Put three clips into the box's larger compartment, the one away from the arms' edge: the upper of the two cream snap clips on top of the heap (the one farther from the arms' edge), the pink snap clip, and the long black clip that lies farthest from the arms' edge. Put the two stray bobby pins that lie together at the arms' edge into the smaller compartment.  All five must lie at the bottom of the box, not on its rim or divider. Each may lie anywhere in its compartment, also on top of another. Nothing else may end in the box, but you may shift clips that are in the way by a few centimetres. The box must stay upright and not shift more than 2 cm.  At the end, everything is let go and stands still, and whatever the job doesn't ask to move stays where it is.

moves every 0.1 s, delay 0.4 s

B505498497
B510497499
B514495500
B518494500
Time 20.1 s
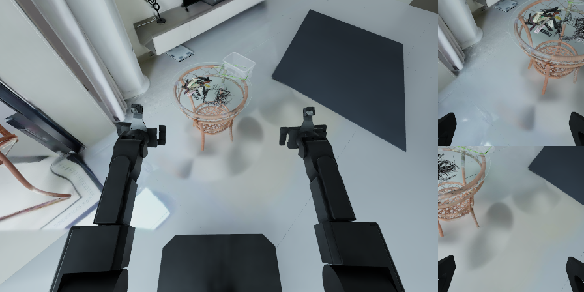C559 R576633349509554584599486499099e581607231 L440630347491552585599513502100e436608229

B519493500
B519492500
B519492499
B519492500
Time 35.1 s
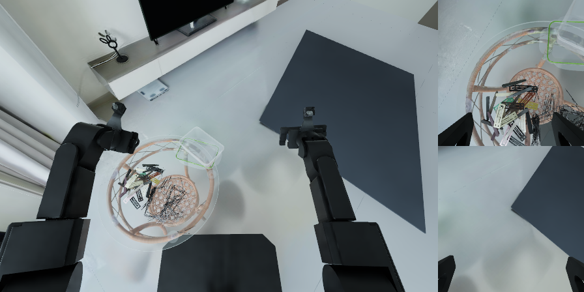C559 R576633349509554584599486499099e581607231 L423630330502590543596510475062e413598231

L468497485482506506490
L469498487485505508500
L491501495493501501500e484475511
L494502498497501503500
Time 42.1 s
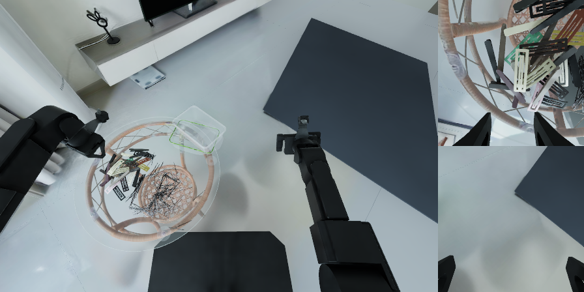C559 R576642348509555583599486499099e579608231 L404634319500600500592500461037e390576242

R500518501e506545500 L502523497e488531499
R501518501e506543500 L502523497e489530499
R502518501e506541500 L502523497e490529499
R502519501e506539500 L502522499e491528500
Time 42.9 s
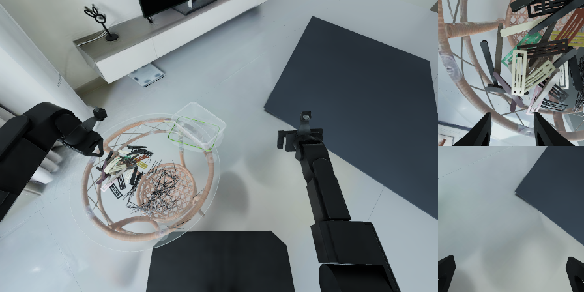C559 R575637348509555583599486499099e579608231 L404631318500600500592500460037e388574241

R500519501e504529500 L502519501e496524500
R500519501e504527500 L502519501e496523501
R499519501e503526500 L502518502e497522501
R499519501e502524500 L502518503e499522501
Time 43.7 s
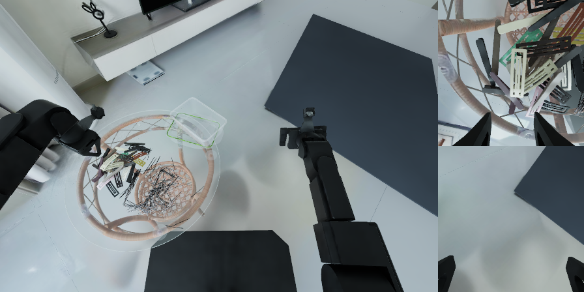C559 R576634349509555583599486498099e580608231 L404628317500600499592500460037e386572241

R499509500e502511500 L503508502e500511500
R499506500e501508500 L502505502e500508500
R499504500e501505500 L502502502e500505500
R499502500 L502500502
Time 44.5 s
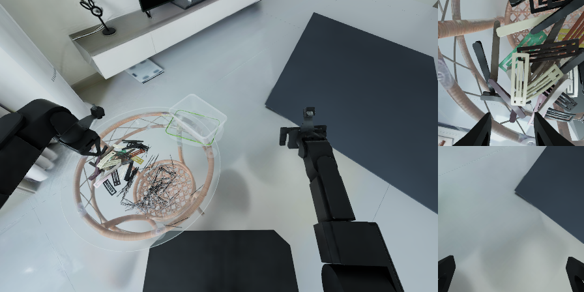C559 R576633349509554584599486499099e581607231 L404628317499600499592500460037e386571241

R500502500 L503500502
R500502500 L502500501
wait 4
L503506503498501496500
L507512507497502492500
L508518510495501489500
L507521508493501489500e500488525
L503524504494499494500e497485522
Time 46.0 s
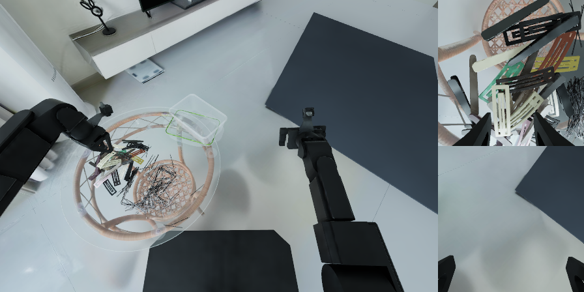C559 R576634349509554583599486499099e581607231 L412634323518598495588482456037e389572248

L497508498e494487508
L493506496498502503500
L488504497
L491504497
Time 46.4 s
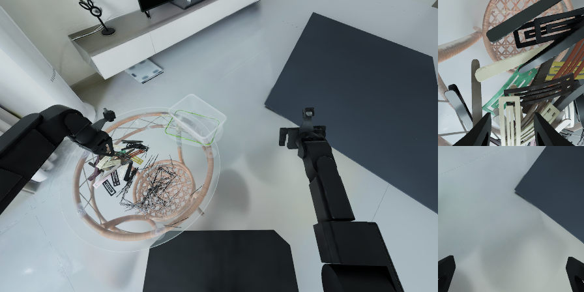C559 R576634349509554583599486499099e581607231 L411640323518598494589482459037e389570252

L492502497
L493502497
L493501497
L494501497
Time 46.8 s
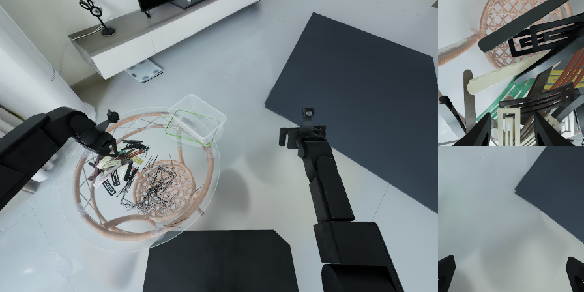C559 R576634349509554583599486499099e581607231 L411641323517598493589482457037e388568254

L494501498
L495500499
L497500499
hold
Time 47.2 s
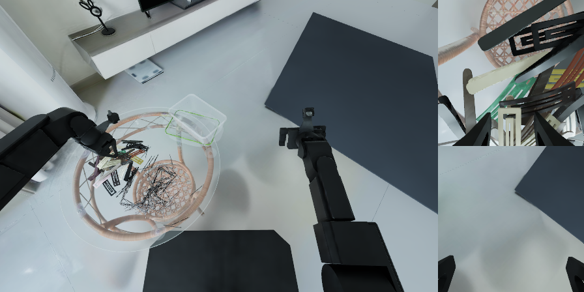C559 R576634349509554583599486499099e581607231 L410642322516598493589482457037e388568254

hold
hold
hold
L501501500501500500464
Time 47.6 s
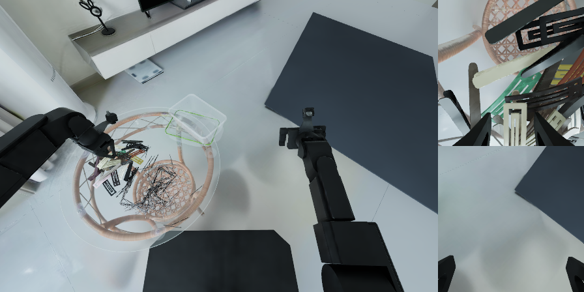C559 R576634349509554583599486499099e581607231 L409642322515599493589483458037e388567253

L501501500501500500464
L500501499500500500478
L500501499500500500483
L501502499500500499483
L501501499500500499483
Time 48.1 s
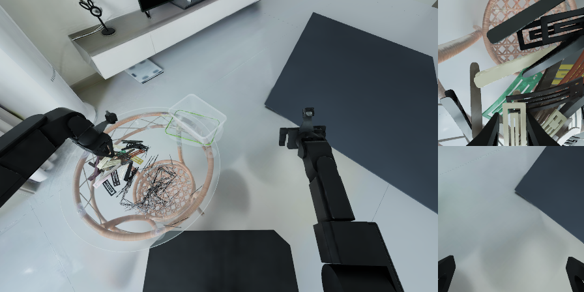C559 R576634349509554583599486499099e581607231 L409642322515599493589483458018e388567253

L500494499
L500487500
L500475500
L502467501e486479498
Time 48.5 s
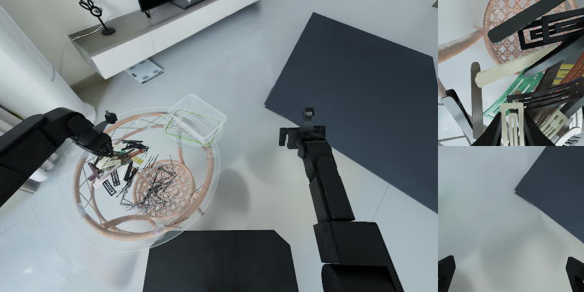C559 R576634349509554583599486499099e581607231 L409642322515599493589483458018e387567253

L502469503e486476500
L499475503501502502490
L504486504
L507495502
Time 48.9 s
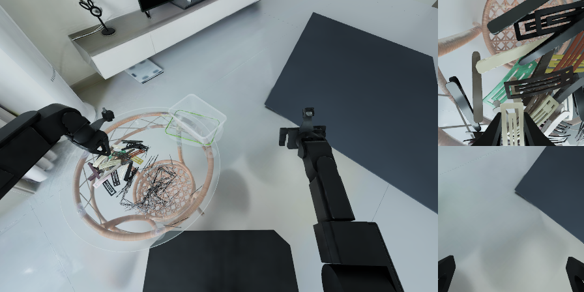C559 R576634349509554583599486499099e581607231 L409634321517598492590481460018e385564252

L504498502
L503498502
L502499501
L503499501
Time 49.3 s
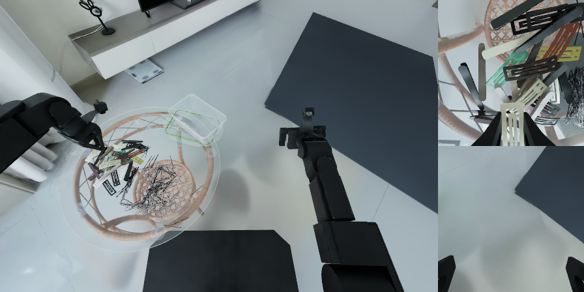C559 R576634349509554583599486499099e581607231 L408628322515599493590483459018e382559252

L502499502
L502499502
hold
hold
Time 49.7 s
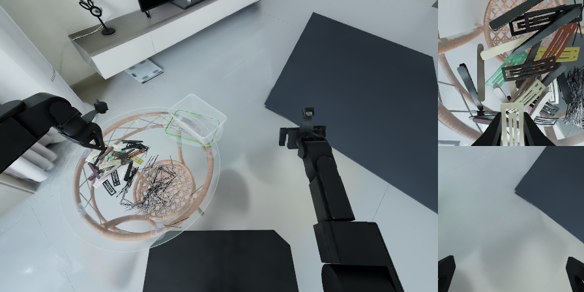C559 R576634349509554583599486499099e581607231 L408628322515599493589483459018e382559252

hold
hold
L508496505
L514491509
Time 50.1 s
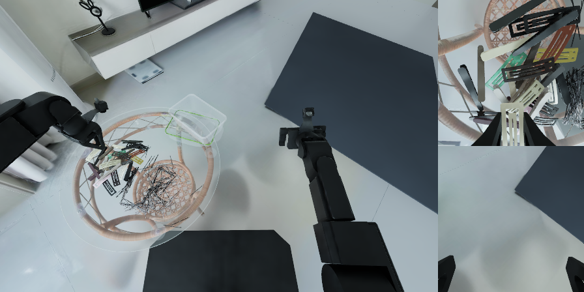C559 R576634349509554583599486499099e581607231 L408628322515599493589483458018e382559253

L530484520
L545481527e513495531
L557482535503505499490e519494541
L555484537504508503490
L559493537504508502490
L562501536503508502490
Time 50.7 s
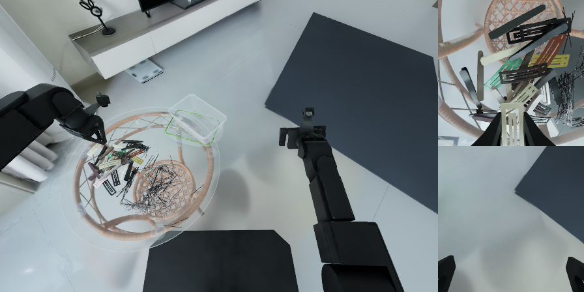C559 R576634349509554583599486499099e581607231 L416623328516598492590482461018e385559259

L556504537503506503490e541495548
L553503538503506503490e543488548
L549501538503507505490
L553504539503506504490
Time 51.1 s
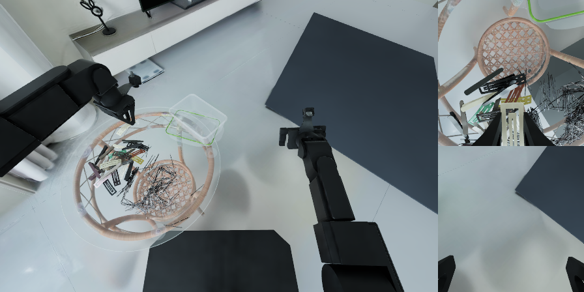C559 R576634349509554583599486499099e581607231 L438617343511599496586488449018e396557275

L552507534502505504490
L545505532502504504490e554485533
L529504525501503503490e541483524
L516503519501501503490
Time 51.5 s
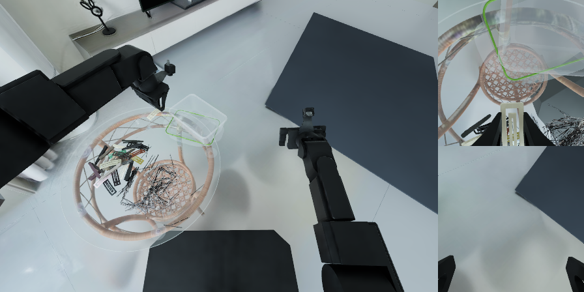C559 R576634349509554583599486499099e581607231 L460617358507600501580495441018e413554292

L505505509
L500507501
L498505500
L498505500
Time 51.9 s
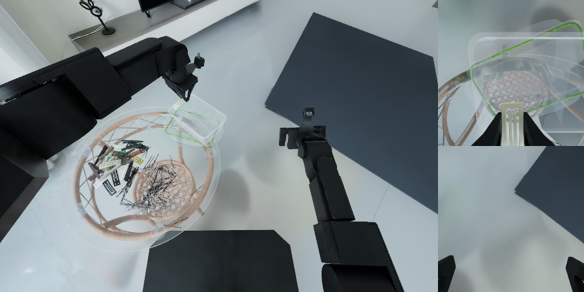C559 R576634349509554583599486499099e581607231 L475617369504600504577499436018e429551302

L498504500
L500504499
L501503499
L501503499
